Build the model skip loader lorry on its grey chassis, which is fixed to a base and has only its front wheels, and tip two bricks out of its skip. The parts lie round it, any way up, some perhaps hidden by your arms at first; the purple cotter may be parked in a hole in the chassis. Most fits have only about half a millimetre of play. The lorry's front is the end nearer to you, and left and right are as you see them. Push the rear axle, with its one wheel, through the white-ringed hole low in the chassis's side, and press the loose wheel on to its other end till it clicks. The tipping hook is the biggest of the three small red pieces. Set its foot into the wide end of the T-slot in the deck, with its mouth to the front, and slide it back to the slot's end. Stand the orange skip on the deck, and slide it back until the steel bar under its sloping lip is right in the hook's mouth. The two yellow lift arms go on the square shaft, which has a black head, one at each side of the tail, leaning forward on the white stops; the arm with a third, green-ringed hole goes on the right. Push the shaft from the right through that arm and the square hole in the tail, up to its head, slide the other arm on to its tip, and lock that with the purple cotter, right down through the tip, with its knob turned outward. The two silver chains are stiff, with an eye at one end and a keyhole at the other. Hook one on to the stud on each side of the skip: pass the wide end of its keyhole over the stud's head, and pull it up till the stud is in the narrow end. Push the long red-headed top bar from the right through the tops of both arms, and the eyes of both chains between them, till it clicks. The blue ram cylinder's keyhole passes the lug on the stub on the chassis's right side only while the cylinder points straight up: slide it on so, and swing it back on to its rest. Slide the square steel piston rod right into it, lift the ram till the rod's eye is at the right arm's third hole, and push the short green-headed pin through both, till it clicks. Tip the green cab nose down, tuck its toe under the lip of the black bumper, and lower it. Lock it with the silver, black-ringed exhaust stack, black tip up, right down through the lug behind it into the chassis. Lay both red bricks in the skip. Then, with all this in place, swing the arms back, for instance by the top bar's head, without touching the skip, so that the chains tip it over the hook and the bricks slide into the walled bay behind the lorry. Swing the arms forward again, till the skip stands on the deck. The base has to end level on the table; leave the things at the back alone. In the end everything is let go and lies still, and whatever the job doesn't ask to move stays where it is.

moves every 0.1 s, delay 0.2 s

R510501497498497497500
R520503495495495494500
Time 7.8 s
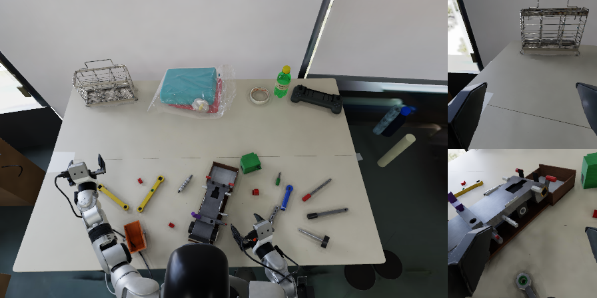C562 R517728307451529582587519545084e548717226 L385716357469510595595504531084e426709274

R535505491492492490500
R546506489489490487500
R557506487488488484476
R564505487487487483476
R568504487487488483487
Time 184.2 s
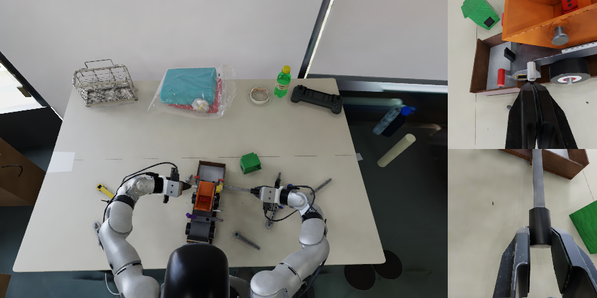C562 R529740335425555536512458590018e560694282 L473734337580557519487548413001e432688290

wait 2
R496500501 L502500500499499500500
R493500502 L505500499
R490500502 L504501499
R489500502 L502502499
R492499501
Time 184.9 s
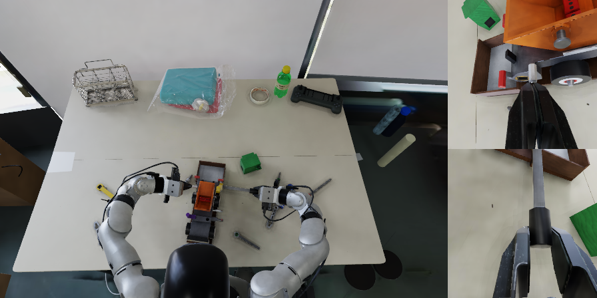C562 R528740335425555536512458590018e560693282 L474734337580557519487547413001e432687290

R494499501
R494499501
R494498501
R493499501
R492499501
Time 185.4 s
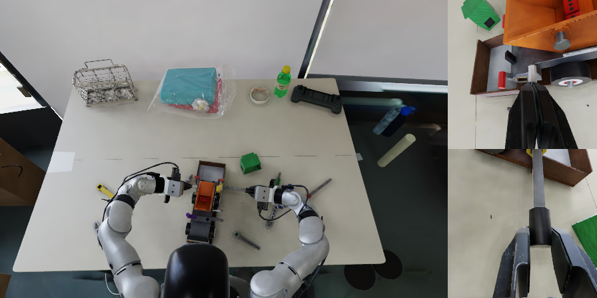C562 R524741336425555536512458590018e560693283 L474734337580557520487547413001e432687290

R493498501
R495498501
R498499500
hold
hold
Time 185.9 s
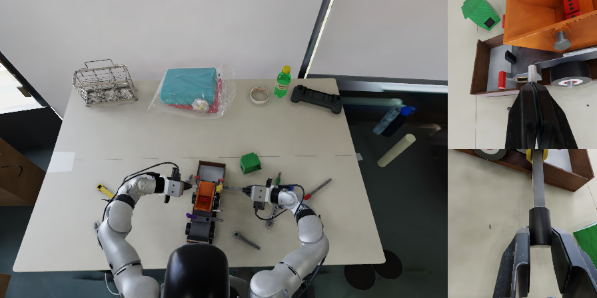C562 R522741336425555536512458590018e559692283 L474734337580557520488547413001e432687290

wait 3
R496498501
R492498501
R490498502
R489498502
R489498502
R488498502
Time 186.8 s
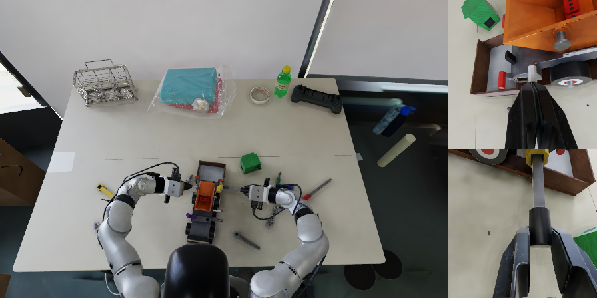C562 R520740336425556536512458590018e559691284 L474734337580557520488547413001e432687290

R486498502
R484499503
R483499503
R483499503
R483498503
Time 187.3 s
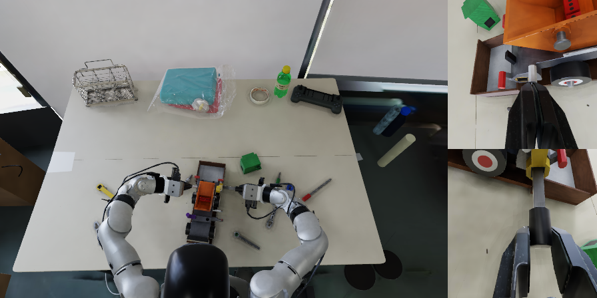C562 R515740337425556536512458590018e558690285 L474734337580557520488547413001e432687290

R483498503
R487498502
R488498502
R488498502
R487498502
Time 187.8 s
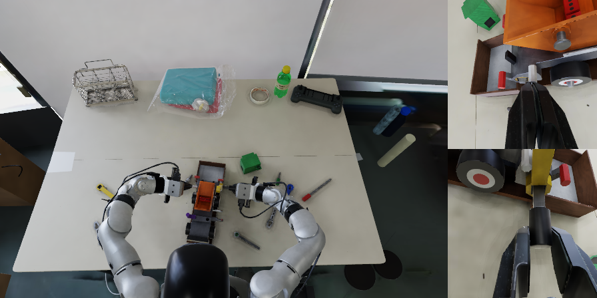C562 R510740338426556536512458590018e557690287 L474734337580557520488547413001e432687290

R489498501
R491498501
R491498501
R490498501
R491498501
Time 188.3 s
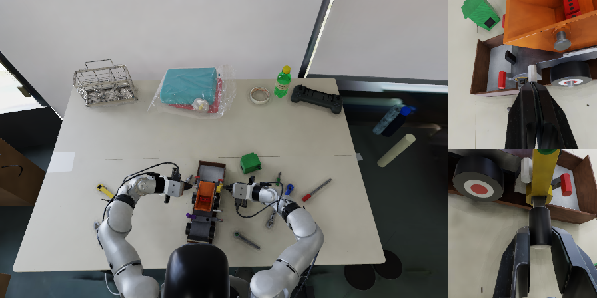C562 R507740338426556536512458590018e556690288 L474734337580557520488547413001e432687290

R492498501
R494498500
R495498500
R496498500
R496498500
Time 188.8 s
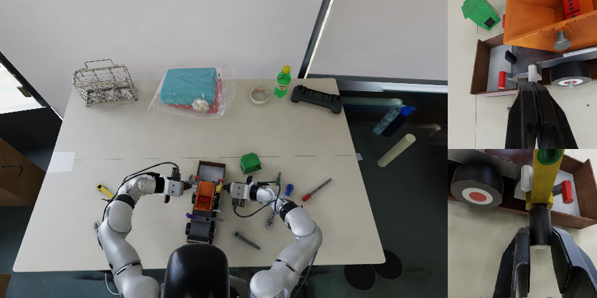C562 R505740338426556536512458590018e555690288 L474734337580557520488547413001e432687290

R496498500
R496498500
R497499500
R497499500
R498499500
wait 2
R500499500500499501514
R500499500500499501513
R501500500500500500510
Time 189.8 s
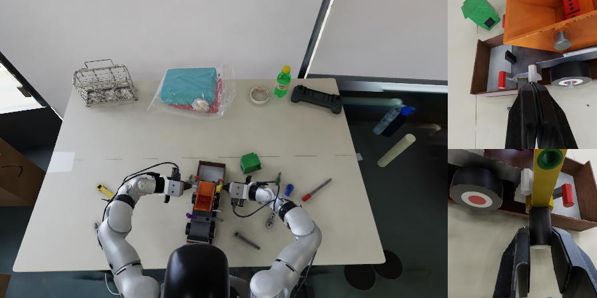C562 R505740338425556536512458590019e555690288 L474734337580557520488547413001e432687290

R505503501
R505503501
R503502501
R510495496
R517489492
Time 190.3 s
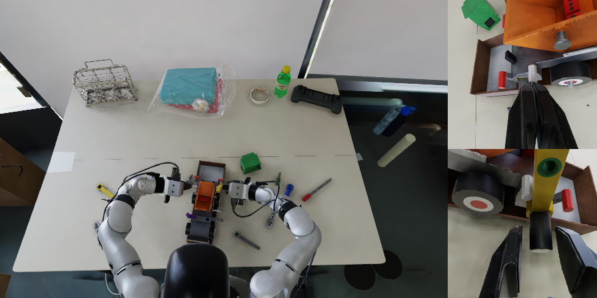C562 R504740338424555535511458590030e555690288 L474734337580557520488547413001e432687290

R523481484495501508500
R523476479490502516500
R523472477483505527500 L504500500500501499500
R521470477480507533500 L507501500500503499500
R521468479478509537500 L509500500500504500500
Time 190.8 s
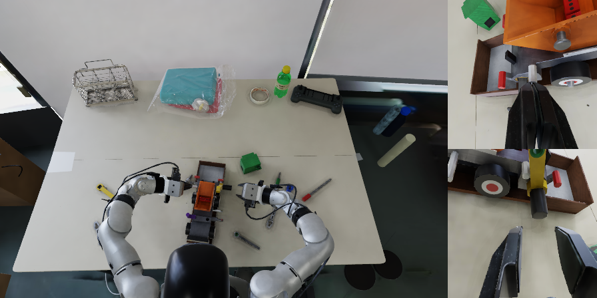C562 R515735333421551534519468593030e561687282 L474734337580557520488547413001e432687290

R524467480478510538500 L512496499500505498500
R524468480478510537500 L515492499501506497500
R524470481478509535500 L516490499502506496500
R520475484481508530500 L518489499502507495500
R517480486484506526500 L520488499502507495500
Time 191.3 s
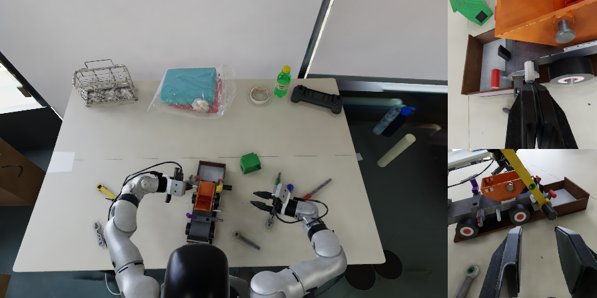C562 R526723323408518534537518591030e568687273 L475737338577561517484544412001e435690291

R510488491491504515500 L522487499503508494500
R504492497497501507500 L522487498503509494500
R500494501 L519486498503507494500
L515486498503506495500
L512488496503505495500
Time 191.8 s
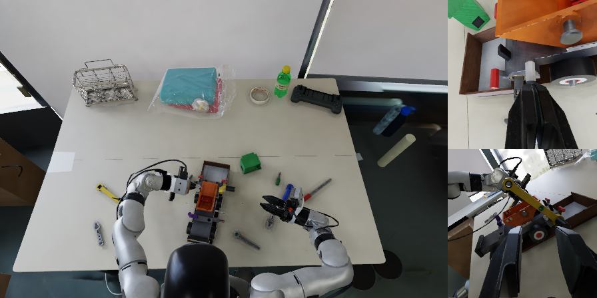C562 R532717319408500539535544583030e570686267 L479738338578561513480544412001e439693292

L511487498503505496500
L512488497503505495500
L511488498503505496500
L510488498503504496500
L509490499503503496500
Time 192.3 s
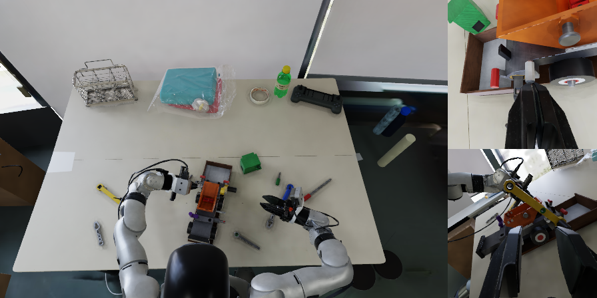C562 R532716319408499539535544583030e570686268 L479737338579561512479544412001e440693292

L507492499502502497500
L504495500502502498500
L502497501
L500499502
hold
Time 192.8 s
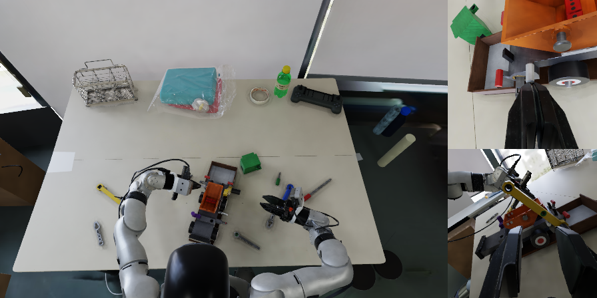C562 R532716319408500539535544583030e570686268 L482734337581558510477547415001e440692293

L494507501498497503500
L489507503498496503500
L492507500498498503500
L494506501499499503500
L494505500498498502500
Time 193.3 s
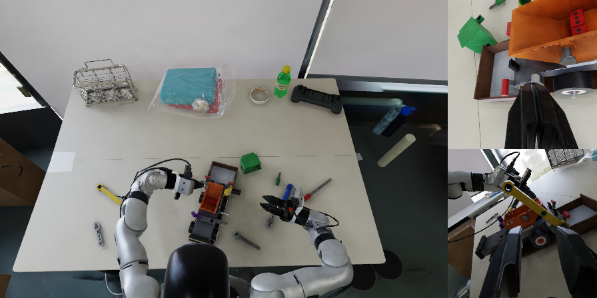C562 R532716319408500539535544583030e570686268 L484733337583555509477549416001e441692293

L494505501498498502500
L497505500
L498505500
L498504500
L498504500
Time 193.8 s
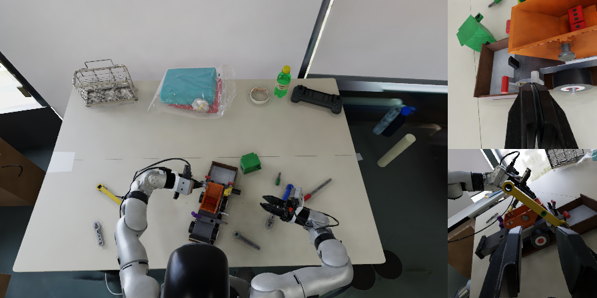C562 R532716319408500539535544583030e570686268 L484733337583556509477549416001e440692293

L487499499
L476493499
L467491493502502505500
L468487488506505506500
L465494481509508513530
L466501475509510516530
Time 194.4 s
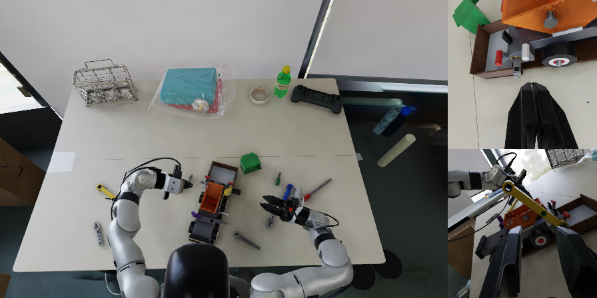C562 R532716319408500539535544583030e570686268 L473732337578561511477546414001e436689291

L464506471510510519518
L463508469509510521500
L461510468509510522500
L460512468509510522500e477481471
L457512468509511523500e477486466
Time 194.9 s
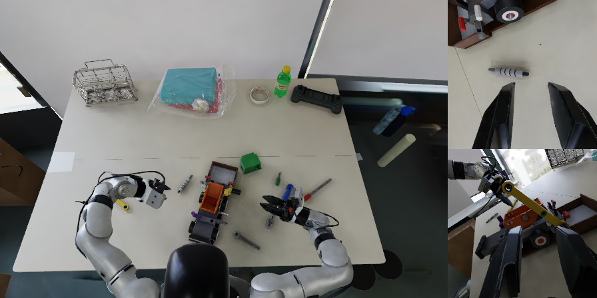C562 R532716319408500539535544583030e570686268 L453732328558580516455548424031e424675283

L457508470511512525500
L457505472512513526500
L455507471512513526500
L454509470511513526500
L454509471511513527500
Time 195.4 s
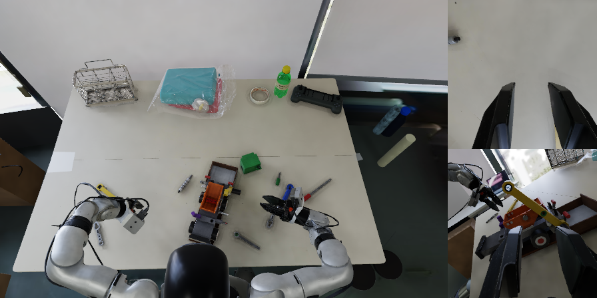C562 R532716319408500539535544583030e570686268 L429735314525594524432535436031e414668266

L454508472511513527500
L453507473511513528500
L460506478509512524500
L468505482507511520500
L480503488504509514500
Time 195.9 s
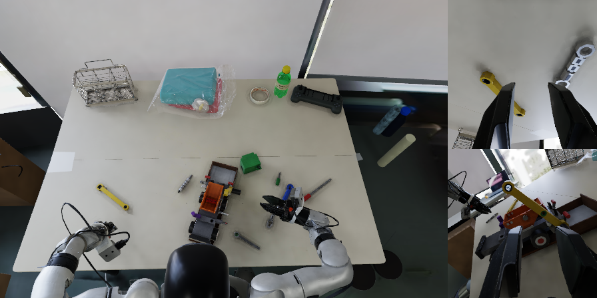C562 R532716319408500539535544583030e570686268 L405738300490592538416512448031e411669246

L487502491503507510500e502494493
L496502496501506505500e501493500
L502498503502505502500
L506495509503504500500
L506499502500503500500
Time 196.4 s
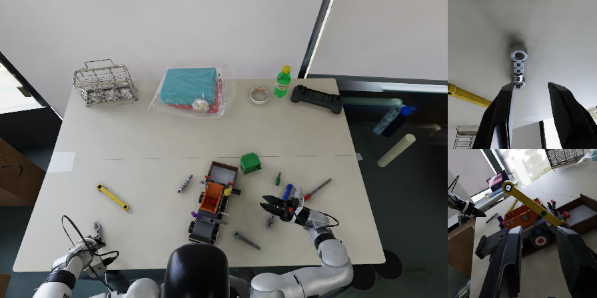C562 R532716319408500539535544583030e570686268 L395740294476587543411498454031e412669240

L505500501499503500500
L505500501499503500500
L504501499
L503501499
hold
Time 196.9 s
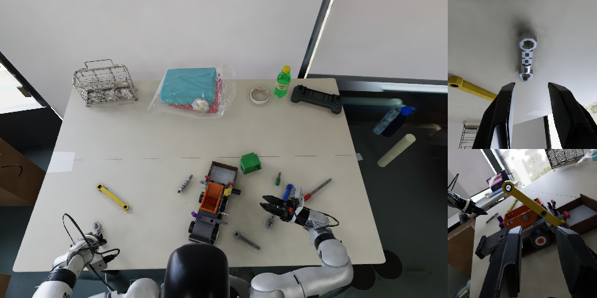C562 R532716319408500539535544583030e570686268 L396739296477586545410499456031e412669240

hold
hold
L499507503
L498513506500500499500
L497512505
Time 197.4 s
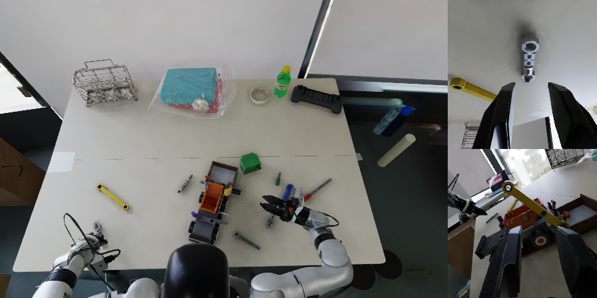C562 R532716319408500539535544583030e570686268 L397740296478587545409499458031e412669241

L494510503500497499500
L495510503500497499500
L496511503
L495509502
L495507502
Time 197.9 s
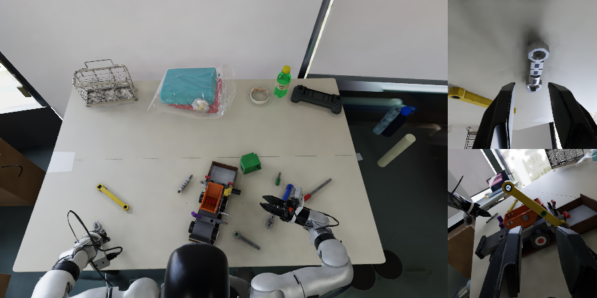C562 R532716319408500539535544583030e570686268 L397745299479587545409499459031e411669247

L495507502
L495507502
L495507502
L495505500
L496502499500498499469
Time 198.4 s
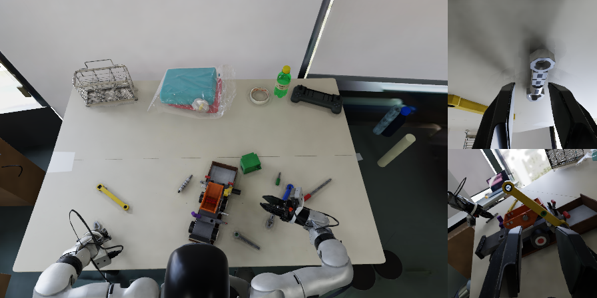C562 R532716319408500539535544583030e570686268 L396748300479587545409499459031e411670251

L496501498500498499469
L497501498500498500482
L497501499500498500489
L498501498500498500489
L499501498500499500489
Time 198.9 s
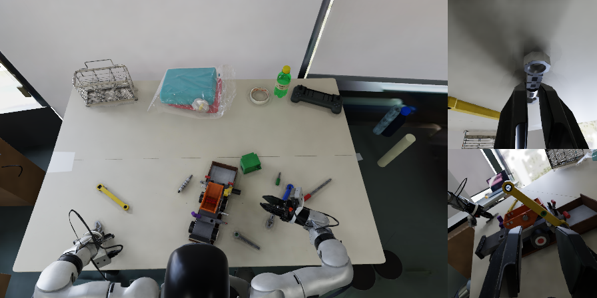C562 R532716319408500539535544583030e570686268 L396749301479587545409500458011e411670253

L499501498
hold
hold
hold
L500490499
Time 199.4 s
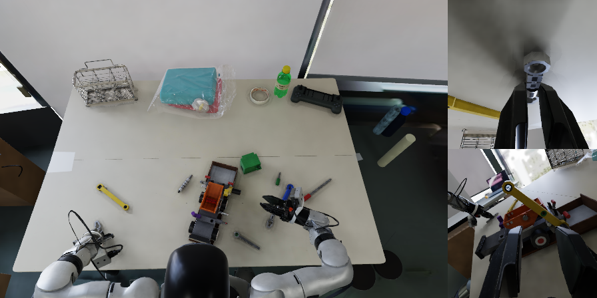C562 R532716319408500539535544583030e570686268 L395749301479587546410501457011e411670252

L500481499
L514466506501501499490
L529458514503502498490
L546454519504502495490
L556455522504501493490
L564457524504500490490
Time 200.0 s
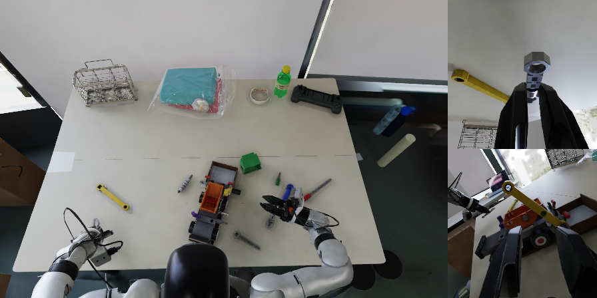C562 R532716319408500539535544583030e570686268 L400738301479587545411503454011e411669245

L566460524504499488490
L569465523503498484490
L569468521503497482490
L571472518500496479490
L572475517498496477490
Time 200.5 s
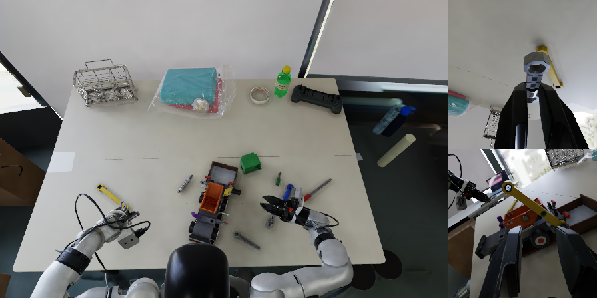C562 R532716319408500539535544583030e570686268 L427722312493587548413519454011e412668250

L573479514495495474490
L573481512493495472490e513499539
L575483509490495468490e515504538
L577480510489496466490
L577478508486496463490
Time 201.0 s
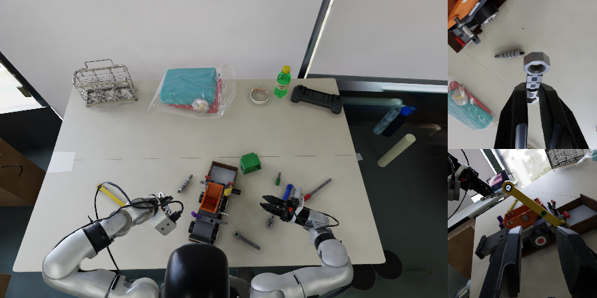C562 R532716319408500539535544583030e570686268 L459717317523589539427542446011e416665267

L573485503480497461490
L563488500478498462490
L556487499479500463490
L541487500484501469490
L530487502488502474490
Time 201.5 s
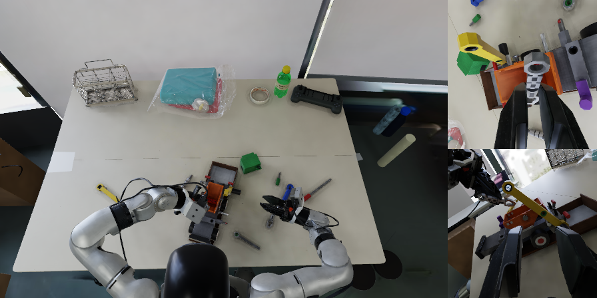C562 R532716319408500539535544583030e570686268 L490717316566574515456553428011e423672282

L519488504493501481490
L515489504496501485490
L512490502498502488490e504515503
L511491501498503489490e504515502
L510491501500503491490
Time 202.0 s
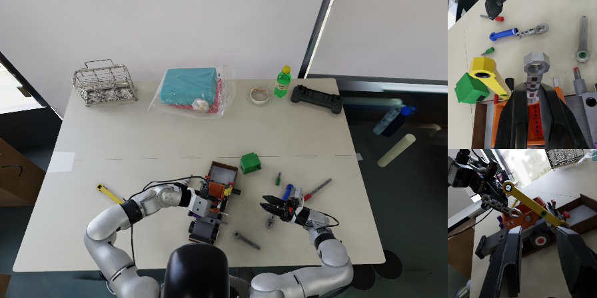C562 R532716319408500539535544583030e570686268 L499719317584553503472549417011e426681286

L511491499501504493490
L511492498501504493490
L510493498501504494490
L510493499501504495490
L509494499502503496490
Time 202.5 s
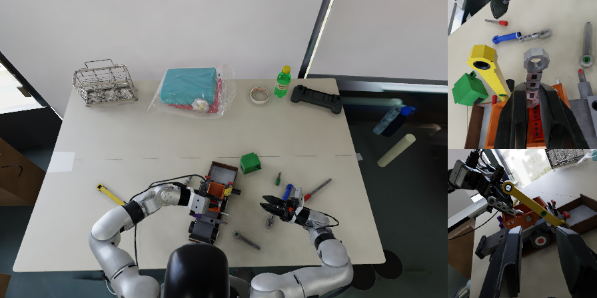C562 R532716319408500539535544583030e570686268 L500721318588547501476547415011e427686286

L509495500502503496490
L509497501502502497490
L509498502502502497490
L509500502
L509501501
